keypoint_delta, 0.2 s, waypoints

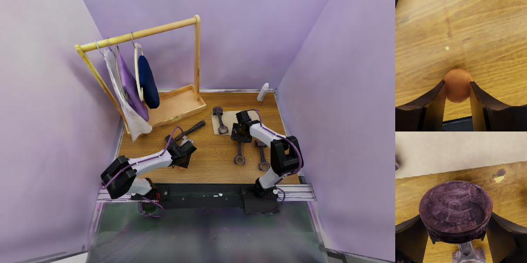R 265 935 462, 7 93 35, 98 0 -20, 70. L -86 940 307, 11 93 35, 96 0 -29, 31. Camera 976, 0 87 49, 100 0 0

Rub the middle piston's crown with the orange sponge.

R505506487549512458470504478 L503503500469501508528501491
